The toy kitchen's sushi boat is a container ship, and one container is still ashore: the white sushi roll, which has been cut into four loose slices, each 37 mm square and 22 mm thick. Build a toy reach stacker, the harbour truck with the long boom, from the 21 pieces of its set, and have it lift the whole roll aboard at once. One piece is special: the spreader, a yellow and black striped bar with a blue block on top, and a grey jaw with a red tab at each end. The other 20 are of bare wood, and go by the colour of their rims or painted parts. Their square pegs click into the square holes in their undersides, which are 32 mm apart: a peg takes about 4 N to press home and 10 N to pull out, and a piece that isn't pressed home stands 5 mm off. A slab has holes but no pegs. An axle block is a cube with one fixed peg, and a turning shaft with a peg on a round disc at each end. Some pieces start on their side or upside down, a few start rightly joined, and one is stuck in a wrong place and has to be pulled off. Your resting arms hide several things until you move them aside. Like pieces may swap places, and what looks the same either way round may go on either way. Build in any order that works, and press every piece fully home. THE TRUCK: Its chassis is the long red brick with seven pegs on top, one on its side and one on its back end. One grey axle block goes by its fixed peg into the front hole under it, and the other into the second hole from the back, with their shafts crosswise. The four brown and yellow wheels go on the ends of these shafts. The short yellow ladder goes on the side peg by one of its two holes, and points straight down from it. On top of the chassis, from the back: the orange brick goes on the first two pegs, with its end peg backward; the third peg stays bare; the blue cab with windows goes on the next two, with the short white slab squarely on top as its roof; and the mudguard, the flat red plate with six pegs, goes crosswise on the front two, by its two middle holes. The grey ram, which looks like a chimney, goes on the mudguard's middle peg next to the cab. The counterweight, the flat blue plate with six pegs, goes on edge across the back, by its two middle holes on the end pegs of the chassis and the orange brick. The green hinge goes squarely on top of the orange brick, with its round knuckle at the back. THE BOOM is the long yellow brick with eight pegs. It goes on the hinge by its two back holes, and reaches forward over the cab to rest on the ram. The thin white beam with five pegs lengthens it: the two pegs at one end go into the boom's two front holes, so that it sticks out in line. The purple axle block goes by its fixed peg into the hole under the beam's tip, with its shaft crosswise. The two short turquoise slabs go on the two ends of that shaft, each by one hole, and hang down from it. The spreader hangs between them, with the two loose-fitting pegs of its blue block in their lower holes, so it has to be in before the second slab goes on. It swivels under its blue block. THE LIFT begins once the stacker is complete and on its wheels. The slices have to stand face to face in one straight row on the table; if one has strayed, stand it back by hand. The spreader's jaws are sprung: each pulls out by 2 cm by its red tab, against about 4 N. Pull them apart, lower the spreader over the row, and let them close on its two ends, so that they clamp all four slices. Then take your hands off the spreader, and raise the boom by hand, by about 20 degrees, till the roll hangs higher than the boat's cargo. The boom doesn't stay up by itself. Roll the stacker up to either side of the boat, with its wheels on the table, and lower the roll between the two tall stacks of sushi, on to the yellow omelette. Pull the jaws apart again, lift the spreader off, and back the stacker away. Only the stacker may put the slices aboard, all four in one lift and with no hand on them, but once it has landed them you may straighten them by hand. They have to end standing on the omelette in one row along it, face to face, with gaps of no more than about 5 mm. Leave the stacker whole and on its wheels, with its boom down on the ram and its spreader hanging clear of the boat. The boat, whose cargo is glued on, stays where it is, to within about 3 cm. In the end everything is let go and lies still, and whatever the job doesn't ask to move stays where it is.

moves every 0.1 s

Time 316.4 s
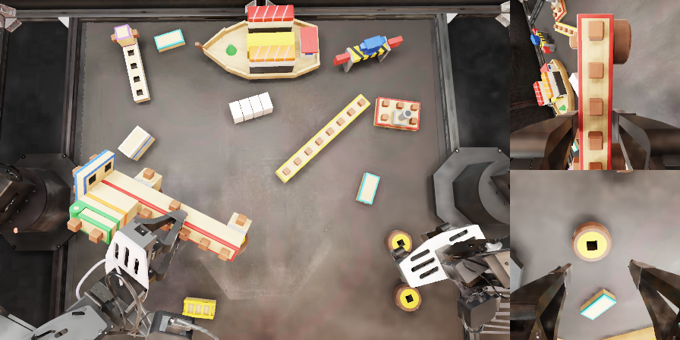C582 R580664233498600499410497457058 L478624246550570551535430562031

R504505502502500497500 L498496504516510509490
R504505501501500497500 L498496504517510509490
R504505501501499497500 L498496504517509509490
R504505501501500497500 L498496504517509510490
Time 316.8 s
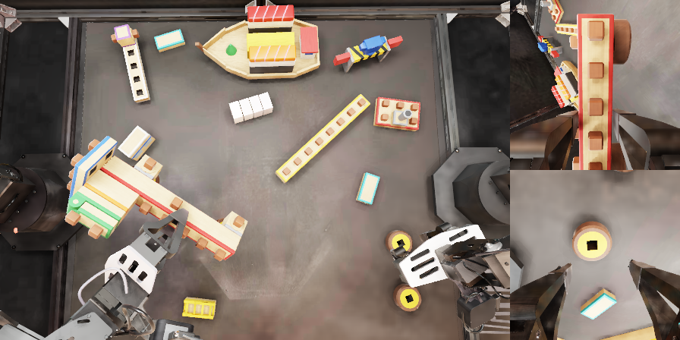C582 R580664233498600499410497457058 L477624248547566558552426542031

R504505501501500497500 L498495505517509510490
R504505501501500497500 L498495505517509510490
R504505501501499497500 L498495505517508510490
R504505501501499497500 L498495506517508511490
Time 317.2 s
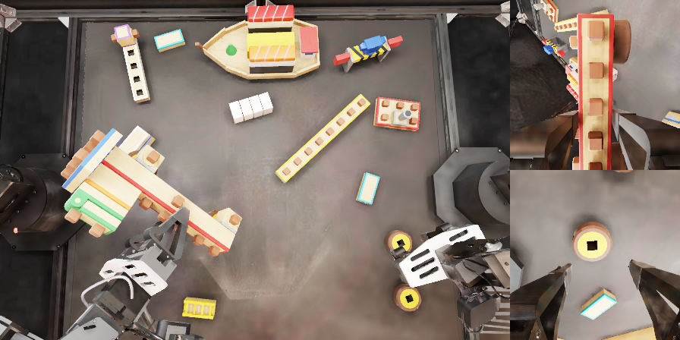C582 R580664233498600499410498457058 L477623249545561565567429520031

R504505501501500497500 L497495507517507511490
R504505502501500497500 L497495508517507511490
R504505502501500497500 L498496505511504507490
R504505501501500497500 L498497503506502502490
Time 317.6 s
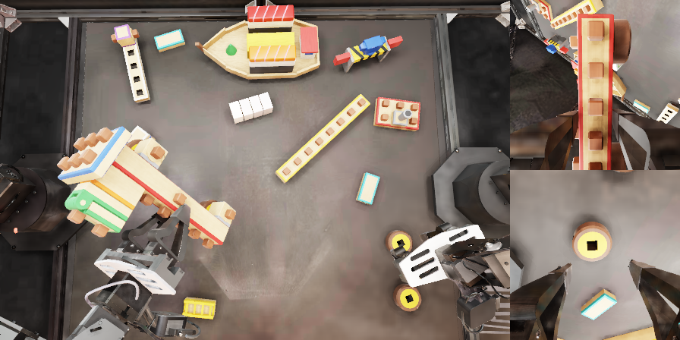C582 R580664233498600499410498457058 L476623251542557571577436505031

R504505501502499497500 L498498502
R504505501502499497500 L498497501
R504505502502499497500 L498498501
R504505501501499497500 L498498501
R504505501501499497500 L498498501
R504504501 L497498501
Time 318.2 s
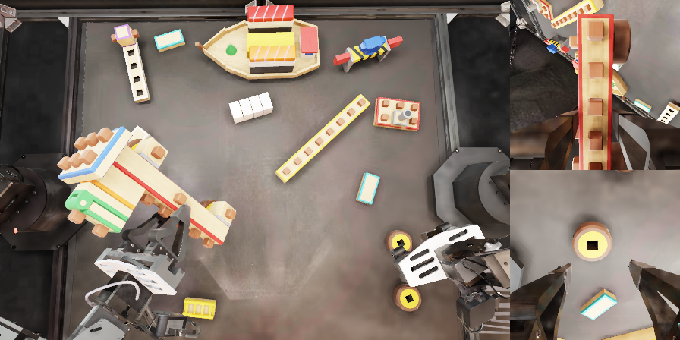C582 R580664233498600499410498457058 L476622251543556571577436504031

R504504501501499497500 L498498501
R504505501501499497500 L497499501
R504504501 L497499501
R503504501 L497499501
R503504501 L497499501
R504505501501500497500 L497499501
R504505501 L497499501
R503504501 L498500501
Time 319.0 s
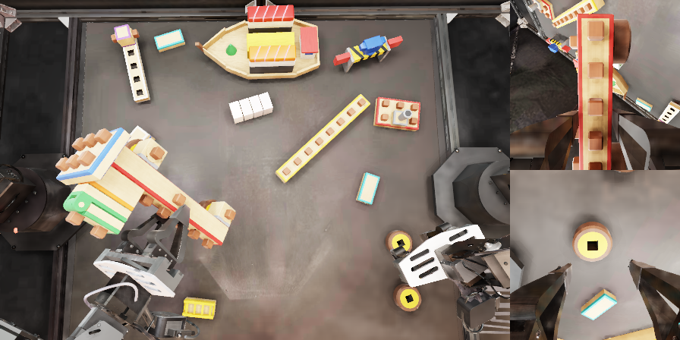C582 R580664233498600499410498457058 L476622251543555572577436503031

R504505501502499497500 L498500502
R503504501 L498500502
R504504501
R504504501
R503504501
R503504501
R503504500
R504504500
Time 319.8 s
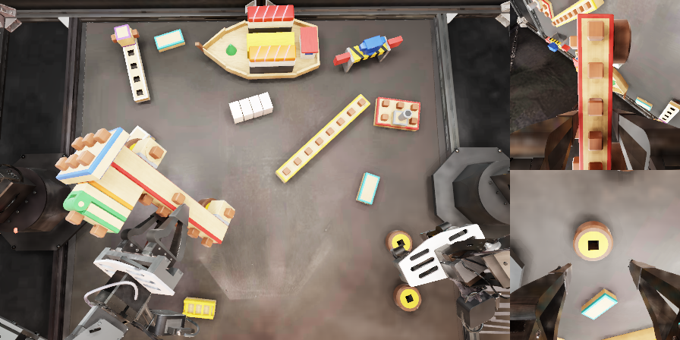C582 R580664233498600499410498457058 L476622252543555572577436503031

R501507506
R499509512
R497514517
R497519520
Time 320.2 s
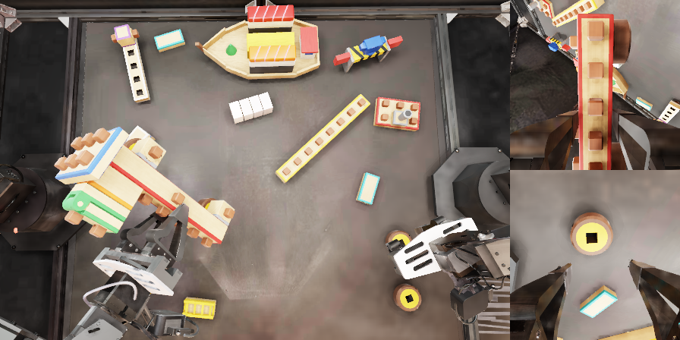C582 R578666236498600499410498457058 L476622252543555572577436503031

R500523515
R502525508
R505523502
R506521500501500497500
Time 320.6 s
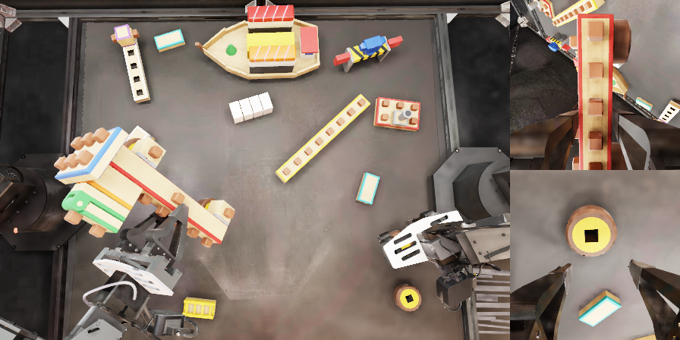C582 R577672239498600499410498457058 L476622252543555572577436503031

R508518498501500497500
R510516495501499497500
R511512492501499497500
R511510491501499497500
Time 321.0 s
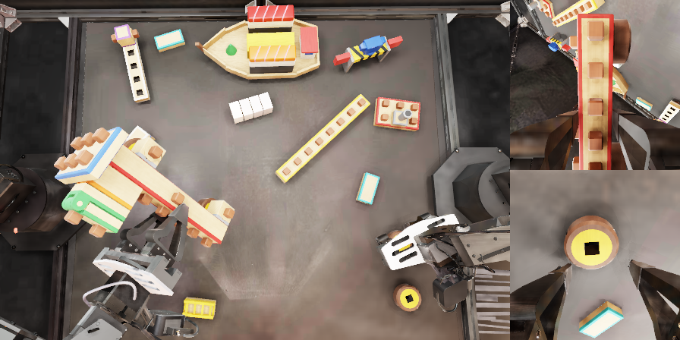C582 R577675237498600499409497458058 L476622252543555572577436503031

R510508492501498497500
R511508494501498497500
R511507493501499497500
R510507495502499497500
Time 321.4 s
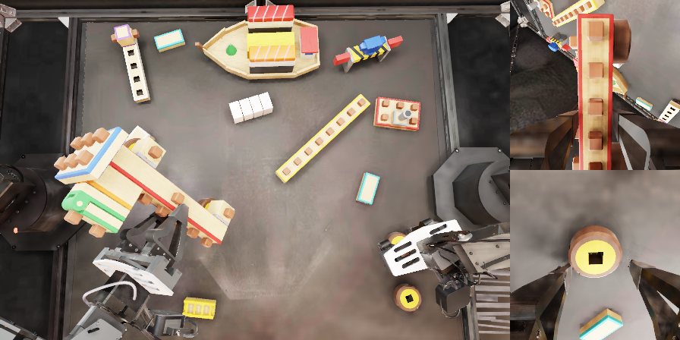C582 R579676234497600499409497458058 L476622252543555572577436503031

R509506496502499497500
R509505497502499497500
R508505498501499497500
R507505499501499497500
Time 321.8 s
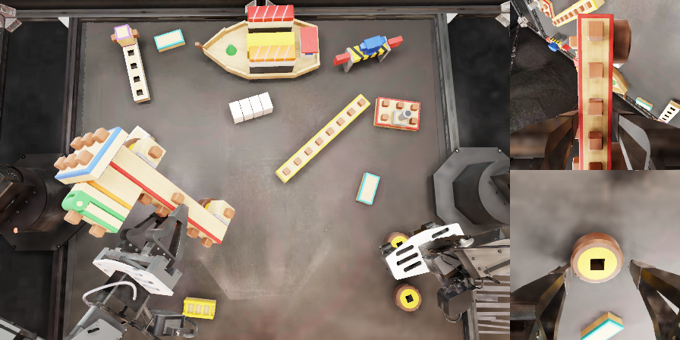C582 R580676233498600499409497458058 L476622252543555572577436503031

R506505500501499497500
R506505501501499497500
R506505501502499497500
R506505501502499497500
R506505501501498497500
R506505500501498497500
R506505501501499497500
R506504501501499497500
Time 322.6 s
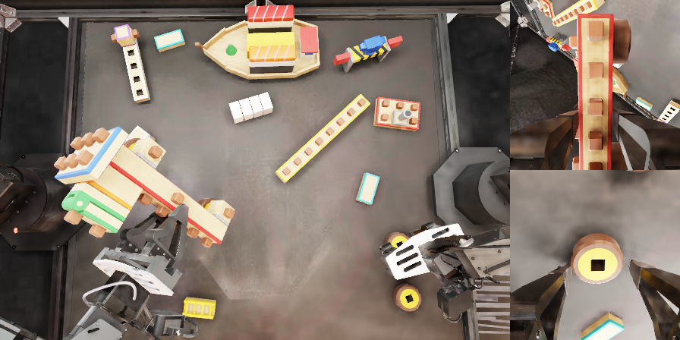C582 R580676233498600499409498458058 L476622252543555572577436503031

R506504501502499497500
R506504501502498497500
R505504501502498498500
R505505501501499498500
R505504500
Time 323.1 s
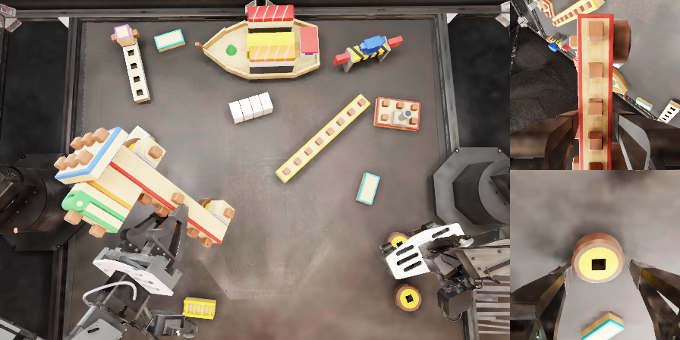C582 R580676233498600499409498458058 L476622252543555572577436503031

R506504500501499497500
R506504500501499497500
R506504500501499497500
R505504501501499497500
R505504501501498498500
R505505501502498498500
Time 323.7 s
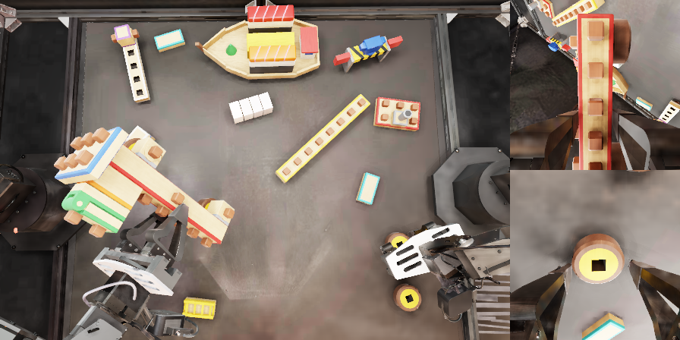C582 R580676233498600499409498458058 L476622252543555572577436503031

R505504501502498498500
R506504500501499497500
R506504500501499497500
R505504501501499497500
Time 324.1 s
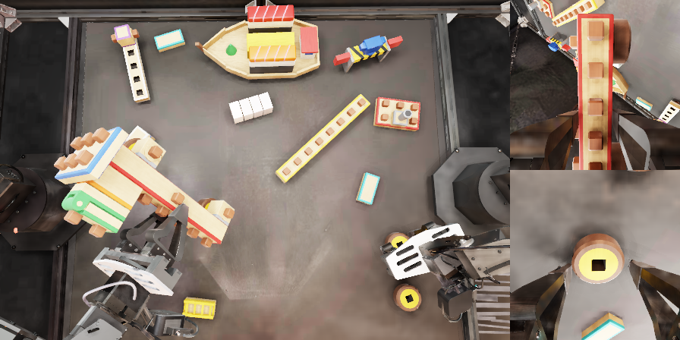C582 R580676233498600499409498458058 L476622252543555572577436503031

R505504501501499498500
R505504501
R505504501501499497460
R505504501501499497460
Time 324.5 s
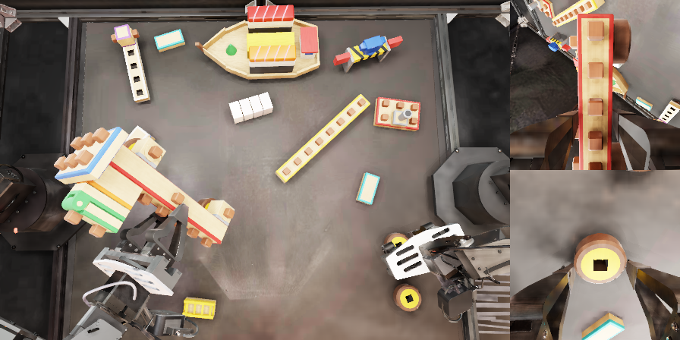C582 R580676233498600499409498458051 L476622252543555572577436503031

R505504501501499497460
R505504500501498498460
R505504500501498498460
R505504501501499497490
R505504501501499497490
R505504501502499498490
R506505501502498498490
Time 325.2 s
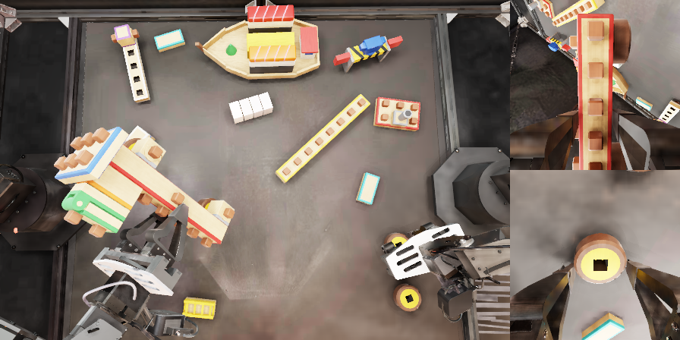C582 R580676233498600499409498458051 L476622252543555572577436503031

R505504501501499498490
R505504501501499497490
R505504501501499497490
R505504501501499497490
R506496501501499497490
R505488501501499498490
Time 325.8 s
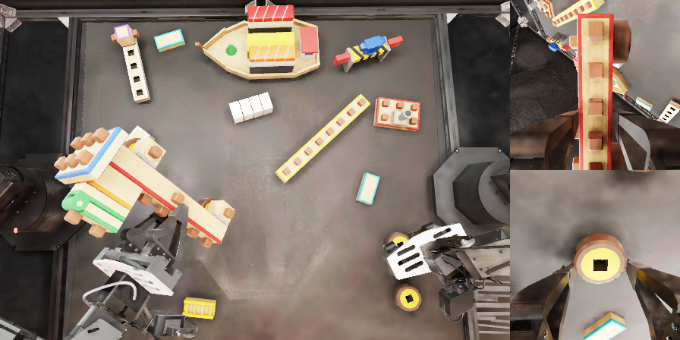C582 R581675233499600499409499458051 L476622252543555572577436503031

R497477501502497500490
R488469502503496501490
R474466506505493504490
R462465509507491507490
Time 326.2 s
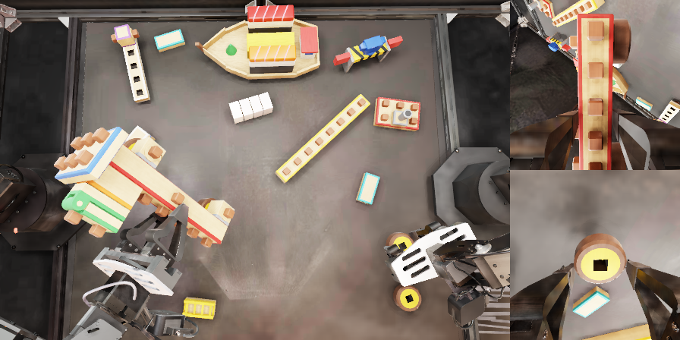C582 R575664234494600503412496453051 L476622252543555572577436503031

R453466513509489511490
R451468513509488512490
R451470513509487513490
R451472512509487514490
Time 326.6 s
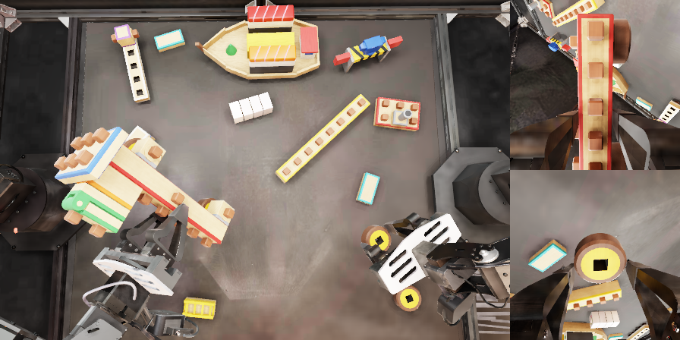C582 R558652238476597510421487440051 L476622252543555572577436503031

R452474511508487515490
R452474510507487515490
R453474510507487515490
R453474510506487515490
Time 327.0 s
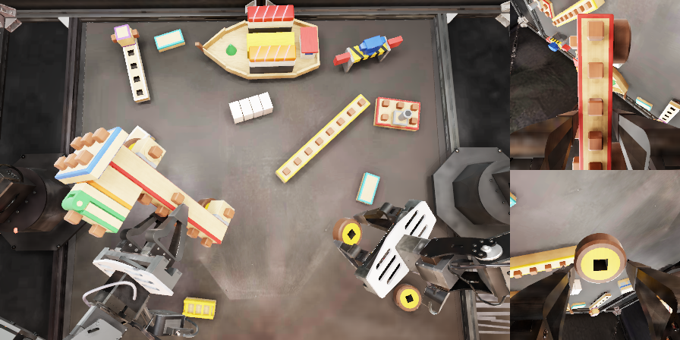C582 R541642242456589511435477428051 L476622252543555572577436503031

R452473510505487516490
R450473511505488516490
R448472511504488516490
R447471510503488516490
